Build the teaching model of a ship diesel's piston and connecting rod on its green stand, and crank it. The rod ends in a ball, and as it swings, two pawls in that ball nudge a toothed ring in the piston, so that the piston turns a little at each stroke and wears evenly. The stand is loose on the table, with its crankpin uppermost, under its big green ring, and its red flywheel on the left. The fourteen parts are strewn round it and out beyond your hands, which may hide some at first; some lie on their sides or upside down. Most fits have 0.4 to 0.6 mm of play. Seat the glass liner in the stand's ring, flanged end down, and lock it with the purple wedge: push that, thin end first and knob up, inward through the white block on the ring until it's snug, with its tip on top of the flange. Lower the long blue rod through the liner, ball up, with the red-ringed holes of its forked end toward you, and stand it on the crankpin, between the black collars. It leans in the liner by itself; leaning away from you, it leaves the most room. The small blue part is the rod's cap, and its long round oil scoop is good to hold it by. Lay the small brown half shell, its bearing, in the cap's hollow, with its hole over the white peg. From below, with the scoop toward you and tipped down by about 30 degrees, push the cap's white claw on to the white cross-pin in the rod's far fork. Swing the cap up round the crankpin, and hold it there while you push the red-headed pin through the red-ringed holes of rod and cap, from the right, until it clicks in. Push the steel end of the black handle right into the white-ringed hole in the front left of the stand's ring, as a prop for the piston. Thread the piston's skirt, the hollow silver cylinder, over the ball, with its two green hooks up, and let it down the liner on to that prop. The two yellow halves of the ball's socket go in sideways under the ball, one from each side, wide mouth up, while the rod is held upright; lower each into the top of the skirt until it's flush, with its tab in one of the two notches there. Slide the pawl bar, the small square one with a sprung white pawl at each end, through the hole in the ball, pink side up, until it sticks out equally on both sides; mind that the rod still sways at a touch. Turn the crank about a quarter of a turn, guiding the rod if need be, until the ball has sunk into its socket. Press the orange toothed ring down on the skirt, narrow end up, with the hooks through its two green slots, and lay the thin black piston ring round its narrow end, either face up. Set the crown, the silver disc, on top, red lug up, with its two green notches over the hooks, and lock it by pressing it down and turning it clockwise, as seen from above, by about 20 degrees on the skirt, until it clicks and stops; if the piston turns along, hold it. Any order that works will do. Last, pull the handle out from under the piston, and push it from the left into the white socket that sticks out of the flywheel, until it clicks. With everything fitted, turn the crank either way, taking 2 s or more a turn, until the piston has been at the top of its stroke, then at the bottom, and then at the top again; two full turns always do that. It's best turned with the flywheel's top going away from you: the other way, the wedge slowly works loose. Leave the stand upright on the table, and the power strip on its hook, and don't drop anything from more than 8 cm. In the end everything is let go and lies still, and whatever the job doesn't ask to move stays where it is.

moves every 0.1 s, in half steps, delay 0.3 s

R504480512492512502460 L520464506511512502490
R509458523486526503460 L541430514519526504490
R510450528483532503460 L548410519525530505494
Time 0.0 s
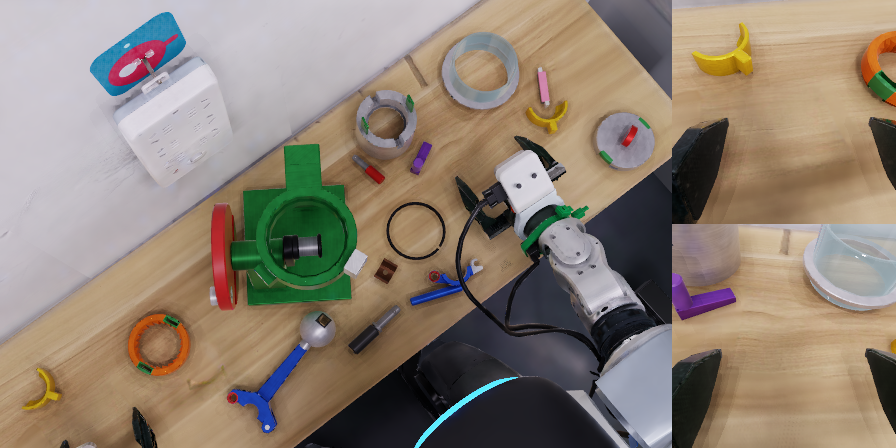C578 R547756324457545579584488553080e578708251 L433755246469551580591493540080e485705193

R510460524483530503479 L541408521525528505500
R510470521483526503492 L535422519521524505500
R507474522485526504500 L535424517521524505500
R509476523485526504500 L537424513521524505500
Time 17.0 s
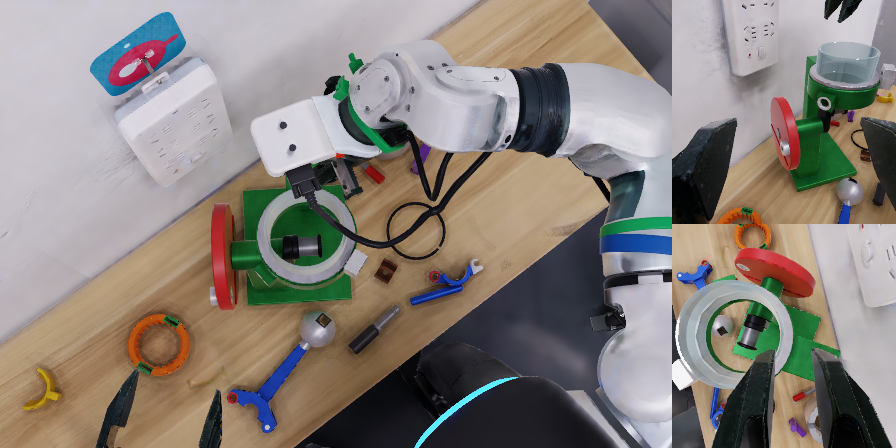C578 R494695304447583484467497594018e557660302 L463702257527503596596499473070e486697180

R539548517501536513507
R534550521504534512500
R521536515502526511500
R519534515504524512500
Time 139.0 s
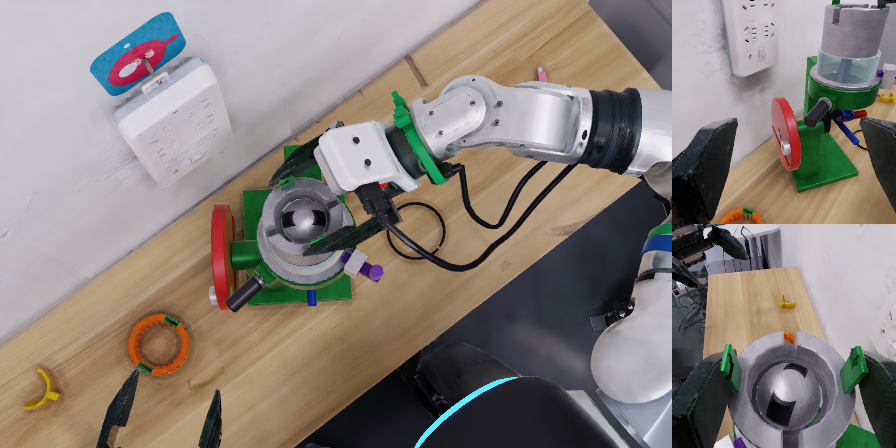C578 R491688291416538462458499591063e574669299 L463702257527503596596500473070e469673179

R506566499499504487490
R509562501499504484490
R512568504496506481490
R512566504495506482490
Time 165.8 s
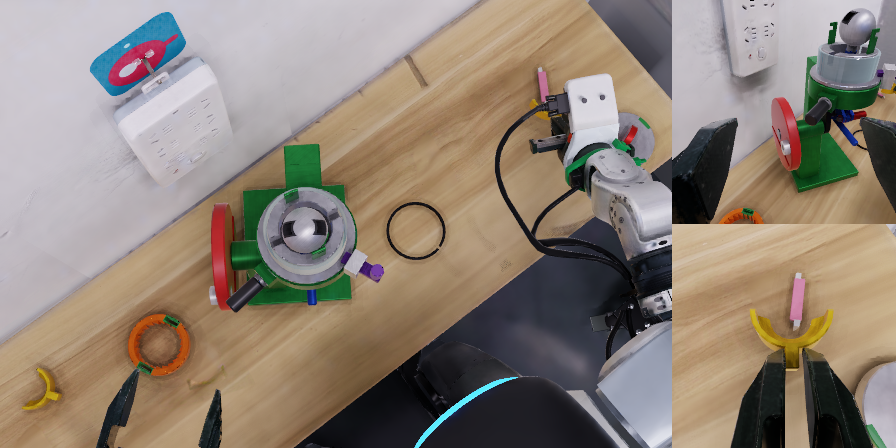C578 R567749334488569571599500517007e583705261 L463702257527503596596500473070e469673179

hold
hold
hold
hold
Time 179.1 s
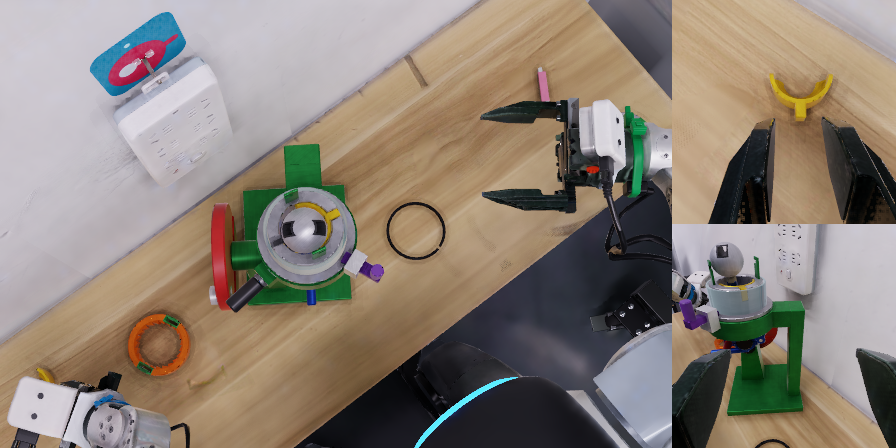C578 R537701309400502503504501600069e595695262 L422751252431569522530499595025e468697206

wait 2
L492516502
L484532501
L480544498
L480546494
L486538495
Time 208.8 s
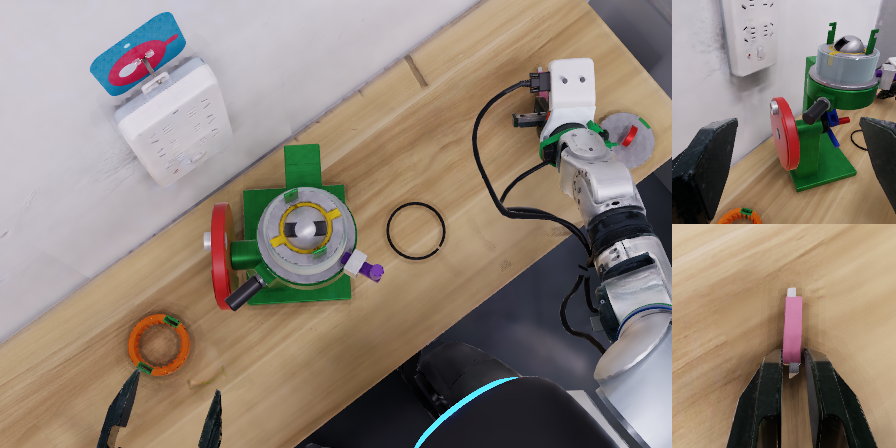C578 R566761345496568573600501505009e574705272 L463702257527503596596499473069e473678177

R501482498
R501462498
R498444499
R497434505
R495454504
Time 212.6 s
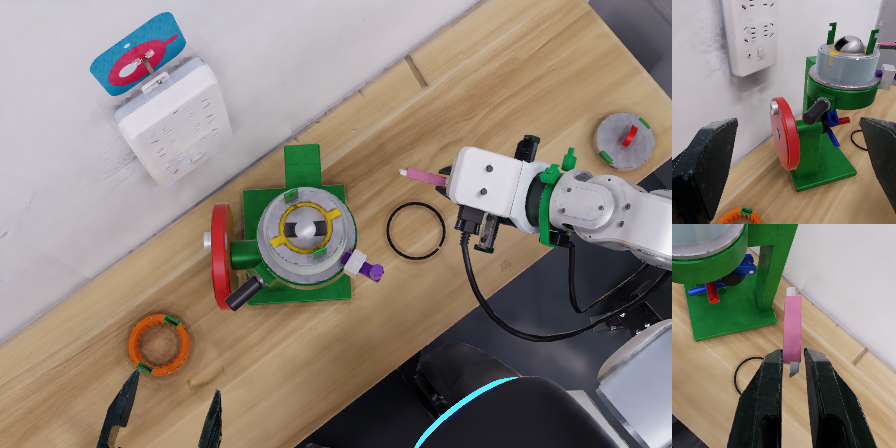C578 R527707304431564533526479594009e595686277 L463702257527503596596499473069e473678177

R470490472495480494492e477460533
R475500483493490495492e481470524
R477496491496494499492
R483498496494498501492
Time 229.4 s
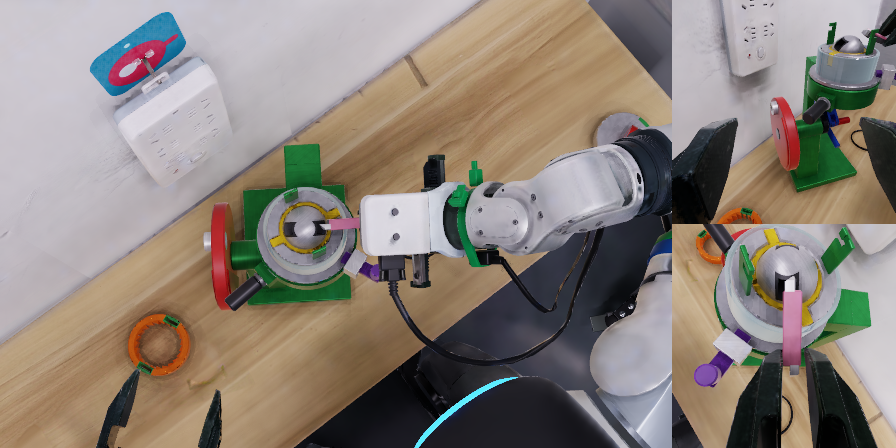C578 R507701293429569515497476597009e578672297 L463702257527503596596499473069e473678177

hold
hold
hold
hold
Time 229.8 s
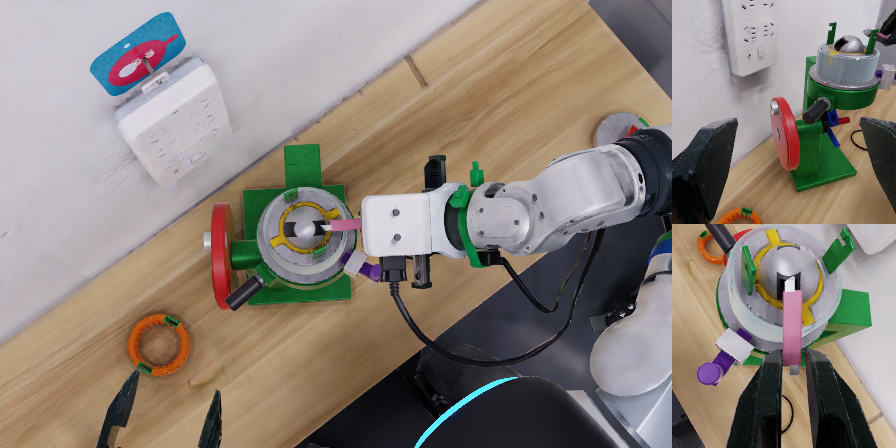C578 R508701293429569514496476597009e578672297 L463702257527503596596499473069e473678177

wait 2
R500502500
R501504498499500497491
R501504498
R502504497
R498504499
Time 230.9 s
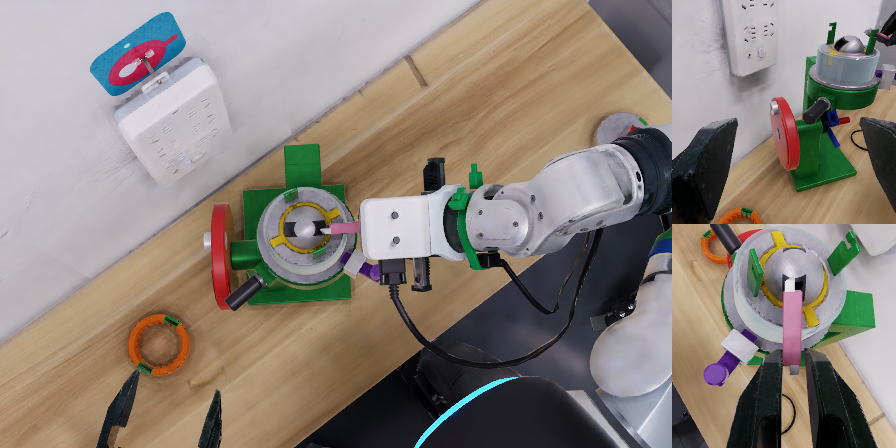C578 R507701292429569514496476597009e577672297 L463702257527503596596499473069e473678177

R492506502
R492504504
R493504500
R496504499
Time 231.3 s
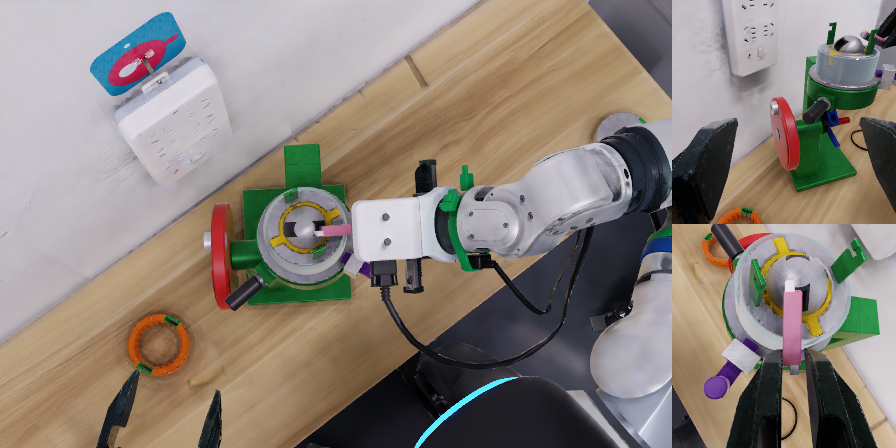C578 R505701292429569513495477597009e575673298 L463702257527503596596499473069e473678177

R498504499
R502504501
R502504501
R502504501
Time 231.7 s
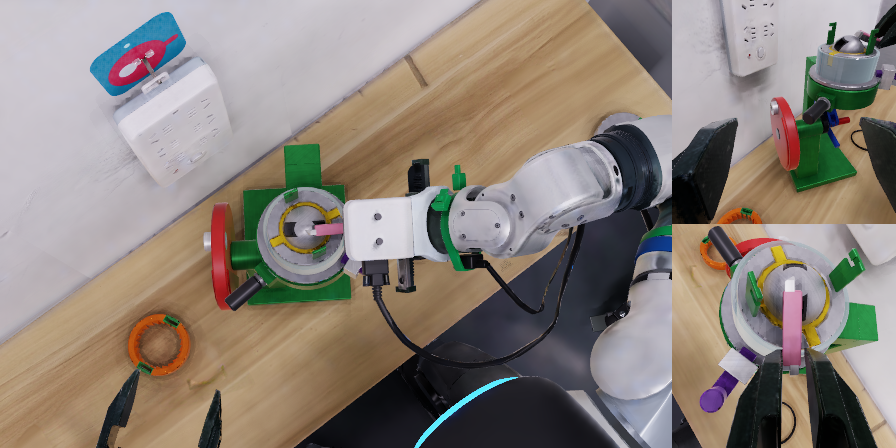C578 R504701292429569513496477597009e573673299 L463702257527503596596499473069e473678177

R502504501
R502504501
R502504501
R496504499
R488504499
R483504500
R484506501
R487508501499500494491
R488510499497500493491
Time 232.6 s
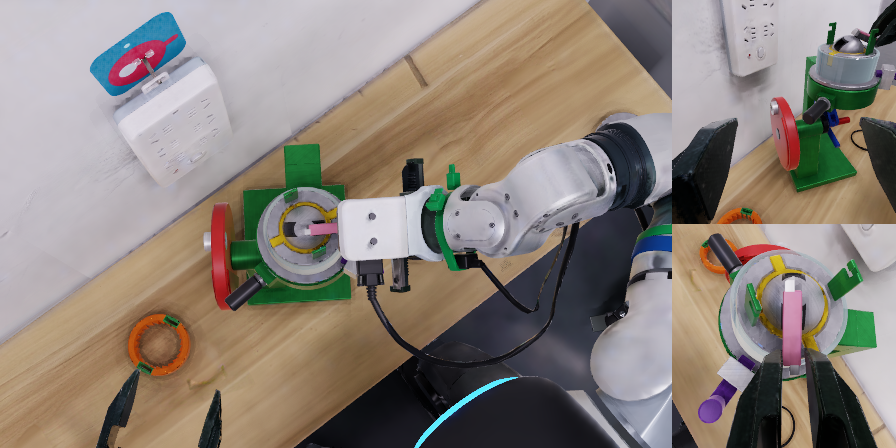C578 R502701292428568513495476597009e571673299 L463702257527503596596499473069e473678177

R493514500497500493491
R494516501497500493491
R492514502e491494503
R493516503e493492503
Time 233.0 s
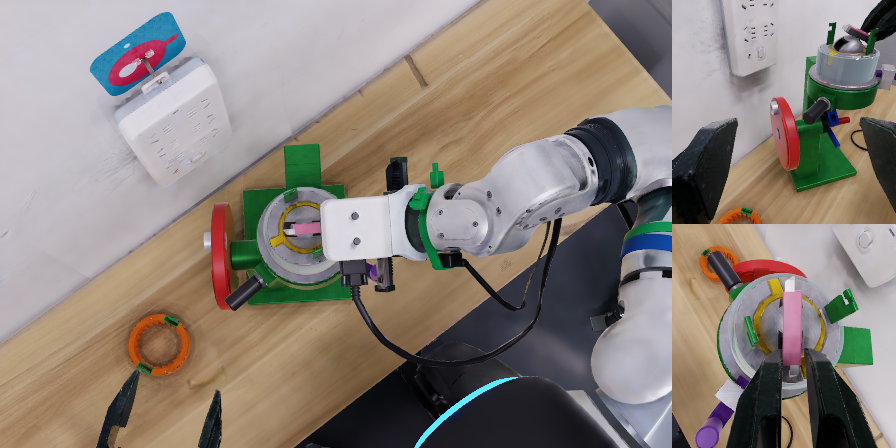C578 R499699292428568513495476597009e567672300 L463702257527503596596499473069e473678177

R499518502
R503518502
R508520503499502494491
R509520501499502494491
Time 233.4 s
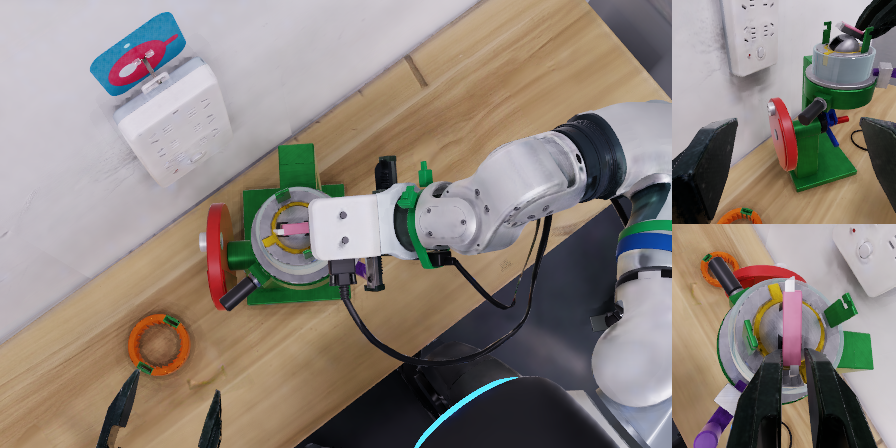C578 R497699292428568512494476597009e566671301 L463702257527503596596499473069e473678177

R509518501500502493491
R509518501500500493491
R509520501500500493491
R509518501500500493491
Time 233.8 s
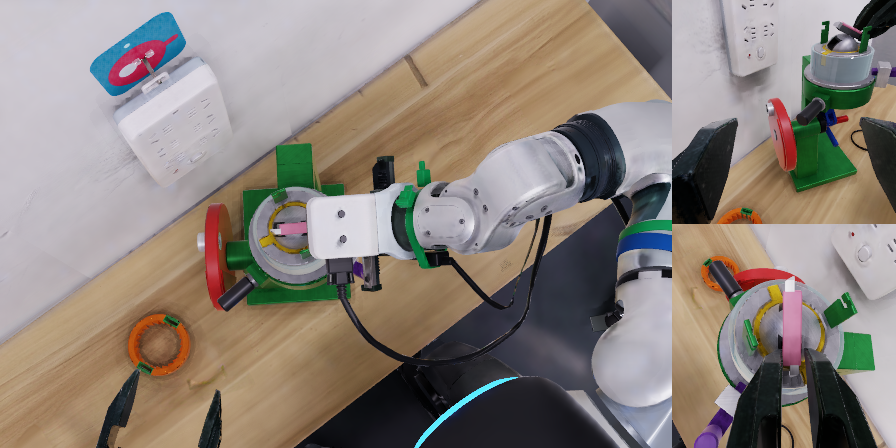C578 R496698292427567512495477597009e566671301 L463702257527503596596499473069e473678177

R509520501500502493491
R509512501499500494491
R507504500499500497491
R514502500500500500491
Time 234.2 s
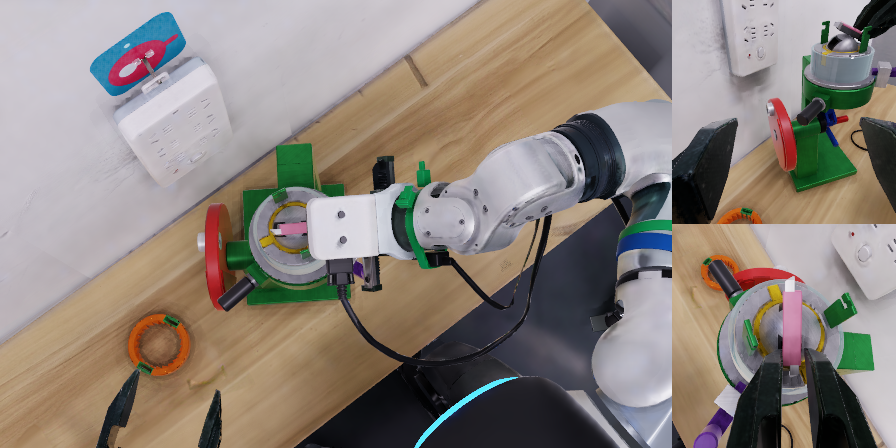C578 R496698292427567512494476597009e566671301 L463702257527503596596499473069e473678177

R520500499
R527498499
R534498499
R531496497
R525494495
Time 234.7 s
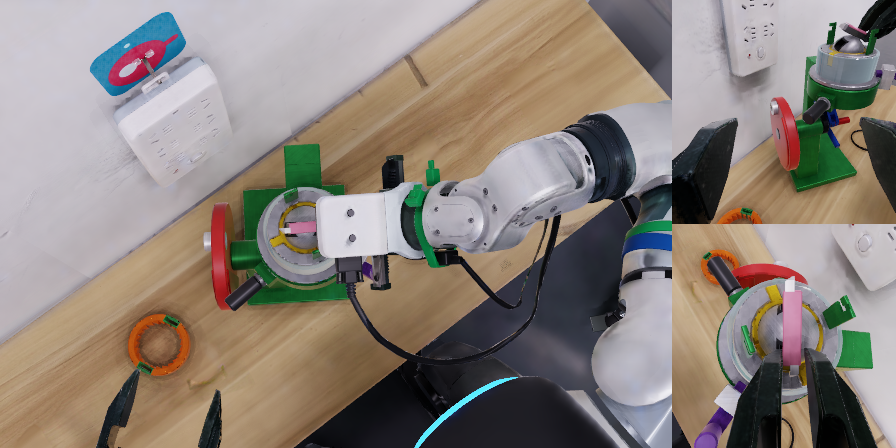C578 R499699292428568513495477597009e569670300 L463702257527503596596499473069e473678177

R517492500504498505491
R509492501504498505491
R507492500
R509496501
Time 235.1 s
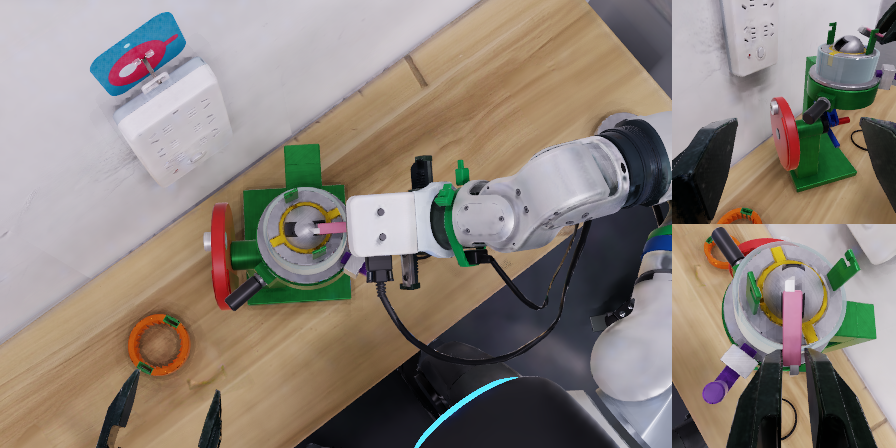C578 R505700292429570512495478597009e575670298 L463702257527503596596499473069e473678177

R512496501
R512496501
R511496502
R503494502
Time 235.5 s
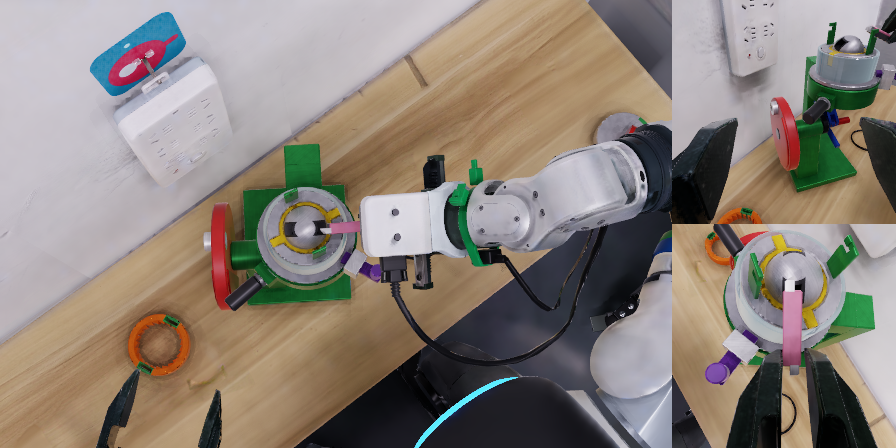C578 R508700292429569512494478597009e579669297 L463702257527503596596499473069e473678177

R499492502
R497494501
R497496501
hold
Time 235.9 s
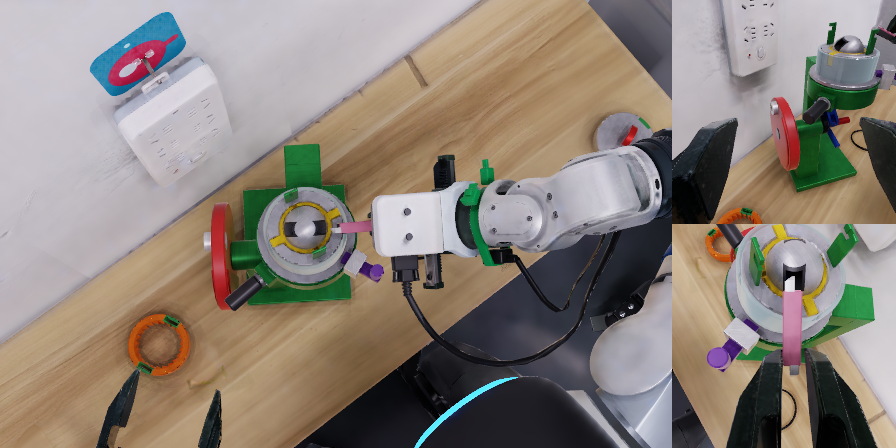C578 R510700292428569512494478597009e581669296 L463702257527503596596499473069e473678177

hold
hold
hold
hold
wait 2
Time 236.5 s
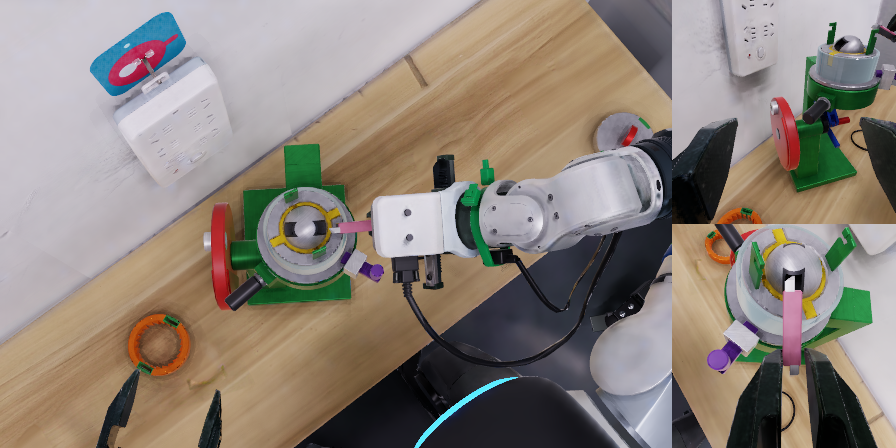C578 R509700292428568512494477597009e581669296 L463702257527503596596499473069e473678177

R525516505494510501491
R553530512490518500491
R565534515489524502491
R529508510497512508491
R515508520500510507491
R520528528496514502491
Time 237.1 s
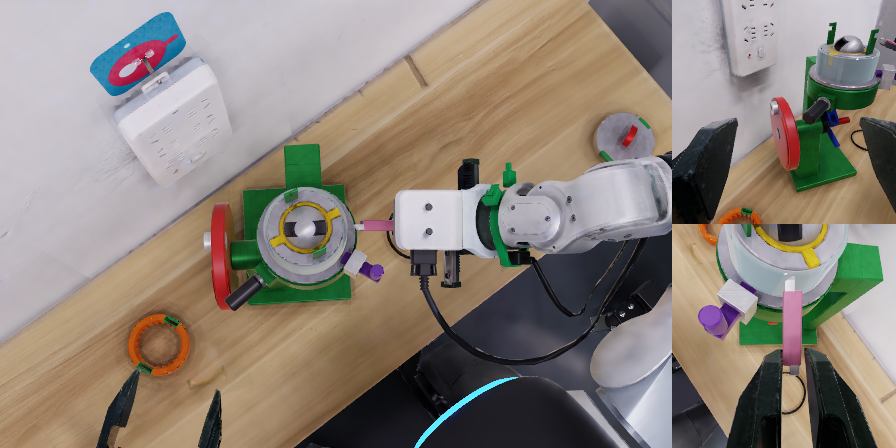C578 R517706293431571515503483598009e588668291 L463702257527503596596499473069e473678177

R541556533490520493491
R528538529495516497491
R524540531495514494491
R523550533491514492491
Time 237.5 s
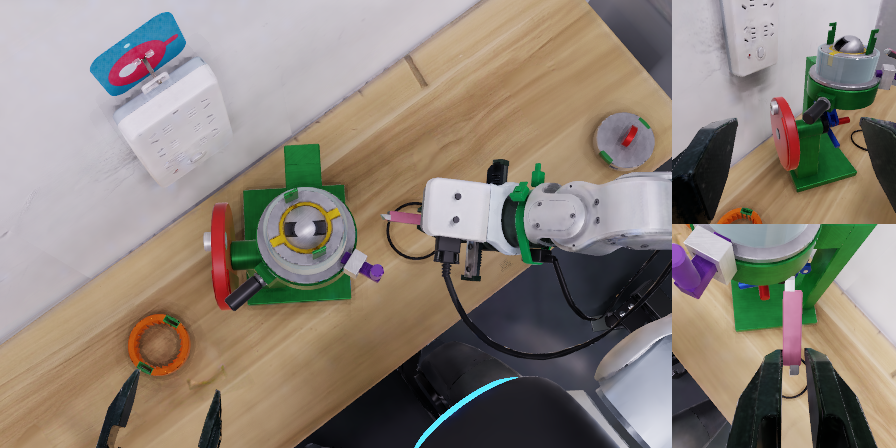C578 R523711296432571518513487598009e595666285 L463702257527503596596499473069e473678177

R532570539487518486491
R530558528490514486491
R529558525489512485491
R530562528489514485491
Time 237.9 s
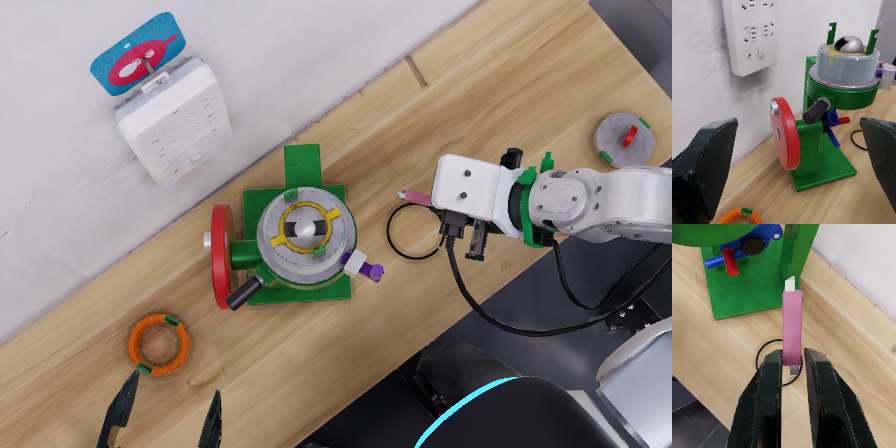C578 R527718302436574522523491597009e596670283 L463702257527503596596499473069e473678177

R534574536487516484491
R529556525490512486491
R530556528491512484491
R530562528489514485491
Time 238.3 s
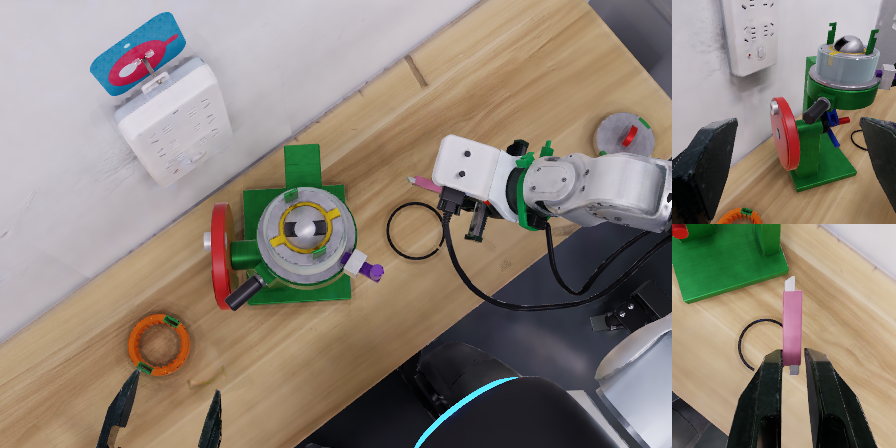C578 R530728308443579523531495595009e594675284 L463702257527503596596499473069e473678177

R534574536485516483491
R530556523489512485491
R532556524491512484491
R527556524490512486491
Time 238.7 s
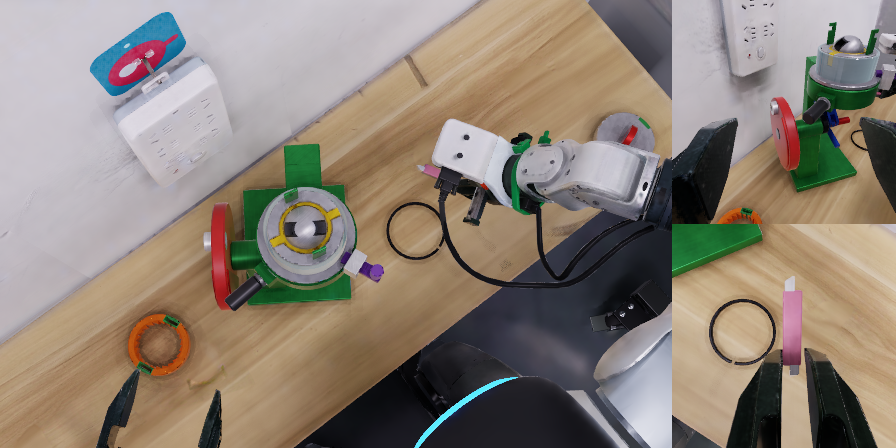C578 R533737312450584522537497593009e591680285 L463702257527503596596499473069e473678177

R525556527491512489491
R525548524494510488491
R520534516494508491491
R510528510496504495491
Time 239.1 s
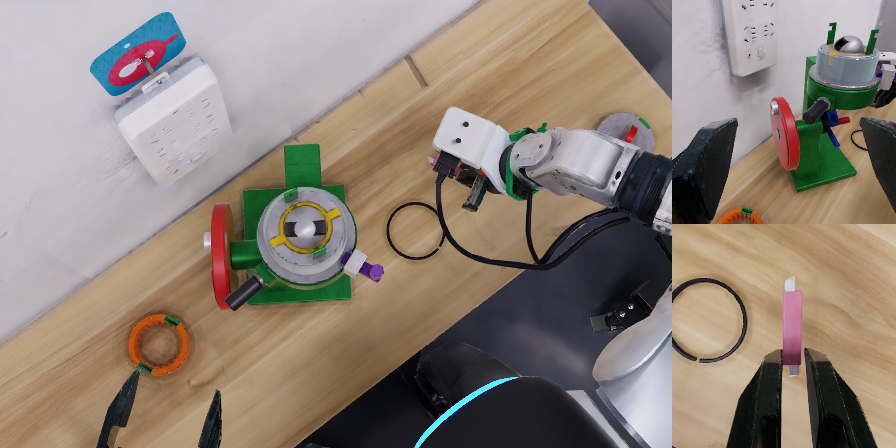C578 R538749318459589521545500589009e586685287 L463702257527503596596499473069e473678177

R508526503
R504524501
R503518502
R501516503
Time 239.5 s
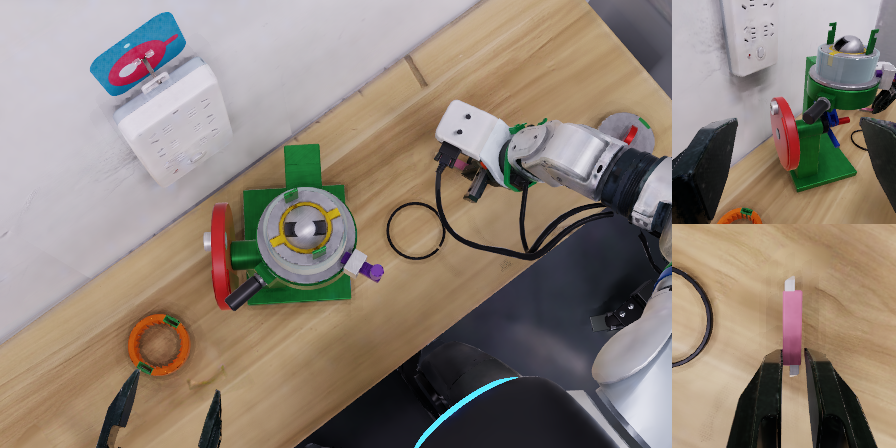C578 R540755320464591519550501587009e583688288 L463702257527503596596499473069e473678177

R499512502
R499512502
R500514500
R500510500
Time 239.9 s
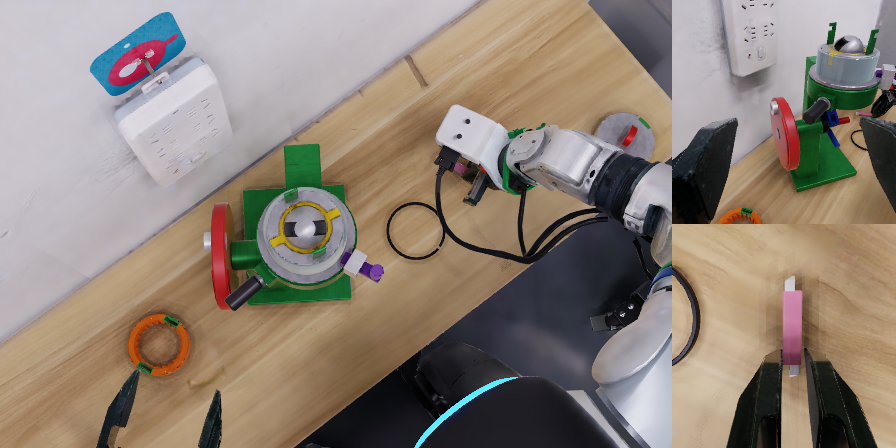C578 R541759320464591520550501587009e581690287 L463702257527503596596499473069e473678177

R499502502
hold
hold
hold
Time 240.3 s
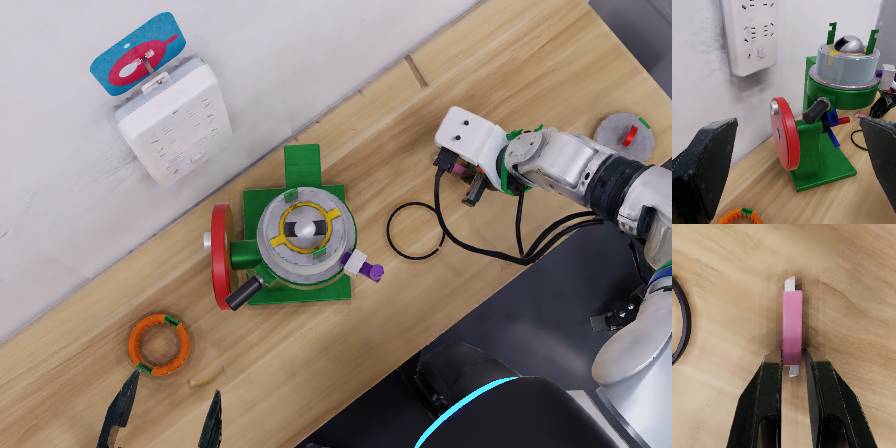C578 R541761321464591520550501587009e580691287 L463702257527503596596499473069e473678177

hold
hold
R501500498498500499515
R501500498500500500515
R501500498500500500512
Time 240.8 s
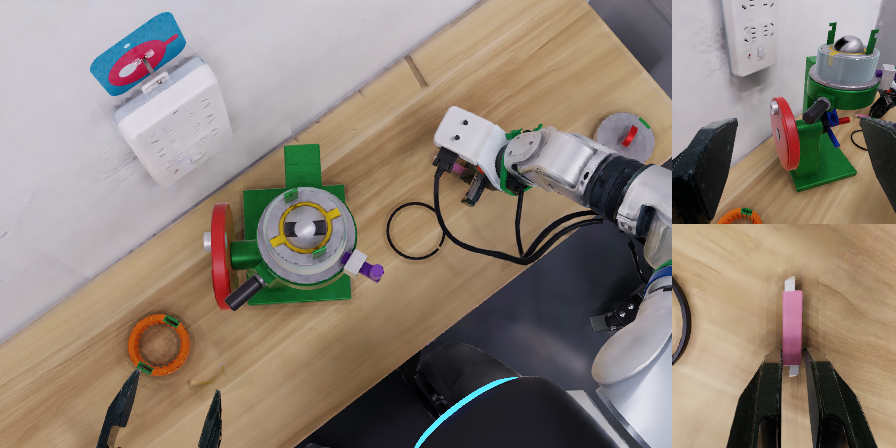C578 R541761321464591520549500587009e580691287 L463702257527503596596499473069e473678177

hold
hold
hold
hold
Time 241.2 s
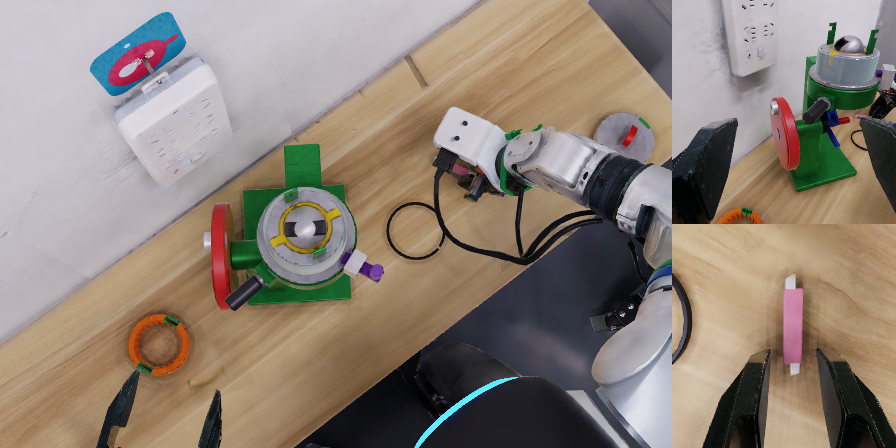C578 R541761321465592519549501587023e580691287 L463702257527503596596499473069e473678177

R501492498504500508500
R501482498509500516500
R499480502515502527500
R491482503519500535500
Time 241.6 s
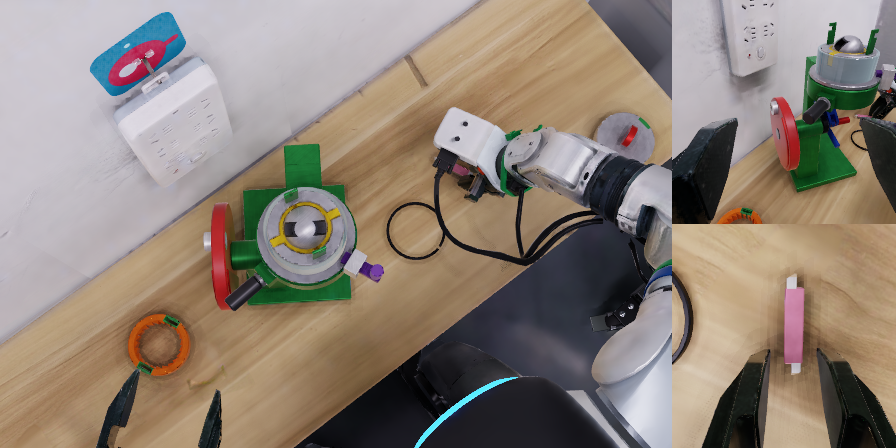C578 R541761320464591519549501587023e581691287 L463702257527503596596499473069e473678177

R492486502522500539500
R493482507524500539500
R497486508524500536500
R500488507524500536500
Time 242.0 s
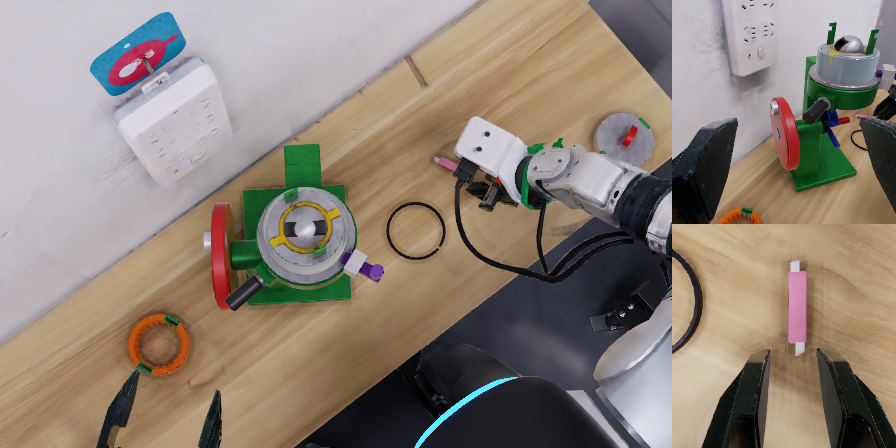C578 R543760319452584526550502587023e587690282 L463702257527503596596499473069e473678177

R503488507524500536500
R507490505522500535500
R507492505517500521500
R508496503509500508500
